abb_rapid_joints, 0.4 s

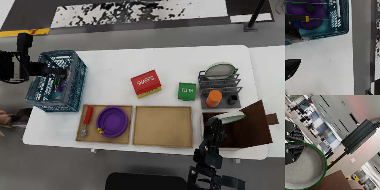R joints 30 -32 31 -96 -65 -67 -4, 323 -360 196, 95 -29 6, -18 -73 -66, 5. L joints -94 58 -107 -83 114 43 12, 562 290 214, 40 -27 -87, -21 -96 19, 42. Camera 143 -205 858, 41 16 -90, 4 -99 -16
T_ROB_R: MoveAbsJ [30.2,-31.9,30.6,-96.3,-65.2,-67.0,-4.2], vmax, fine, tool0;
T_ROB_R: g_MoveTo 4.7;
T_ROB_L: MoveAbsJ [-94.3,57.8,-106.9,-83.0,114.3,42.9,12.0], vmax, fine, tool0;
T_ROB_L: g_MoveTo 41.9;

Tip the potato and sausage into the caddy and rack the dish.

T_ROB_R: MoveAbsJ [29.4,-35.6,27.2,-106.7,-67.0,-60.5,-13.2], vmax, fine, tool0;
T_ROB_R: g_MoveTo 0.0;
T_ROB_L: MoveAbsJ [-94.5,54.6,-106.7,-84.9,120.9,46.1,17.8], vmax, fine, tool0;
T_ROB_L: g_MoveTo 42.5;
